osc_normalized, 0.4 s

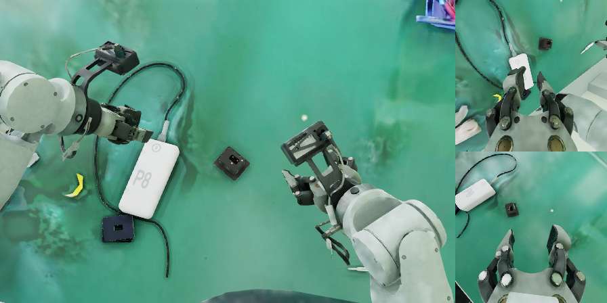R 449 -28 141, 53 52 -67, 72 -70 2, 69. L 442 249 147, 19 -52 -83, -31 -84 45, 21. Camera 175 43 1054, 28 6 -96, 21 -98 0

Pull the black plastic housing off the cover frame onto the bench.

[-0.004, 0.224, -0.135, -0.017, 0.024, 0.162, -0.06, 0.086, -0.214, -0.171, -0.044, 0.193, -0.021, 0.86]
